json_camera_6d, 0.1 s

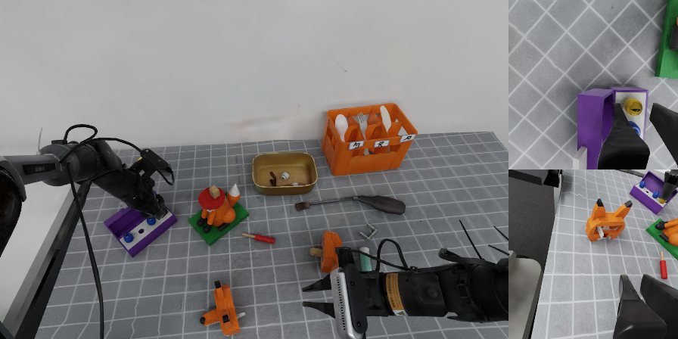R 95 216 483, -75 32 58, -3 -89 45, 14. L -226 90 669, 22 49 84, 73 49 -47, 33. Camera 616, -3 -66 -75
{"right": {"position": [0.095, 0.216, 0.483], "rotation": [-0.661, -0.319, -0.680, -0.030, -0.893, 0.448], "gripper": 0.014}, "left": {"position": [-0.226, 0.090, 0.669], "rotation": [0.642, -0.724, 0.253, 0.735, 0.487, -0.473], "gripper": 0.033}}

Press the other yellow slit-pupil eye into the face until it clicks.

{"right": {"position": [0.095, 0.216, 0.483], "rotation": [-0.661, -0.320, -0.679, -0.028, -0.893, 0.449], "gripper": 0.014}, "left": {"position": [-0.223, 0.096, 0.677], "rotation": [0.649, -0.721, 0.244, 0.730, 0.500, -0.465], "gripper": 0.033}}
